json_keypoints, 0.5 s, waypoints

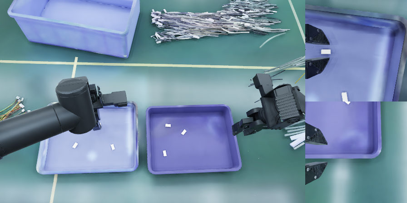R 394 -364 99, 0 13 -99, 1 -99 -13, 36. L 461 159 27, 0 0 -100, -98 -17 0, 29. Camera 160 -8 872, 42 -5 -91, -3 -100 4
{"right": {"points": [394.0, -379.4, 218.4, 394.2, -335.9, 103.1, 394.8, -391.7, 95.8]}, "left": {"points": [460.7, 159.4, 147.4, 436.8, 154.9, 27.4, 484.8, 163.4, 27.4]}}

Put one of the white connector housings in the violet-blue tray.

{"right": {"points": [393.8, -379.6, 218.3, 394.0, -336.3, 102.9, 394.6, -391.7, 95.7]}, "left": {"points": [459.9, 159.4, 138.5, 449.8, 157.4, 18.5, 469.5, 160.9, 18.5]}}
